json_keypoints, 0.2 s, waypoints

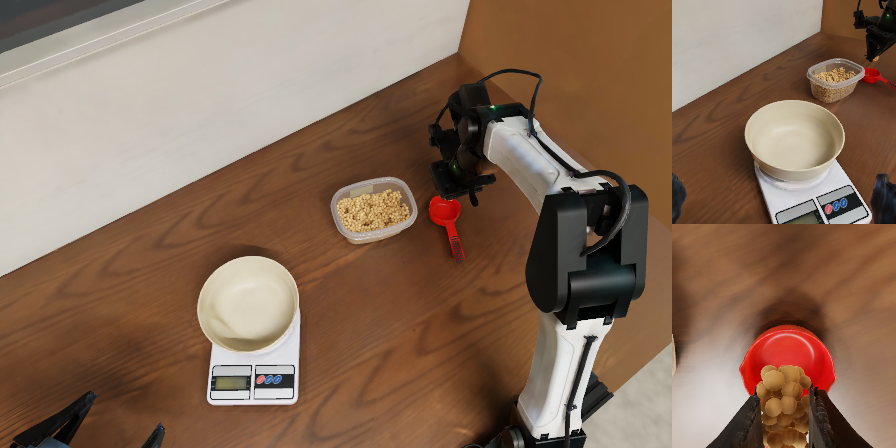R 412 -446 87, 16 -8 -98, -29 -96 3, 20. L 311 173 262, 55 -80 -24, -82 -57 0, 88. Camera 146 -7 792, 40 -27 -88, -55 -84 0
{"right": {"points": [392.1, -436.3, 204.8, 417.2, -426.8, 86.1, 405.9, -464.9, 87.4]}, "left": {"points": [245.1, 268.7, 290.8, 266.9, 142.3, 262.2, 355.4, 203.3, 262.0]}}

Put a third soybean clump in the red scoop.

{"right": {"points": [390.0, -439.3, 165.5, 412.5, -429.5, 46.5, 401.6, -466.0, 47.5]}, "left": {"points": [245.1, 268.7, 290.8, 266.7, 142.1, 262.2, 355.7, 203.5, 262.0]}}
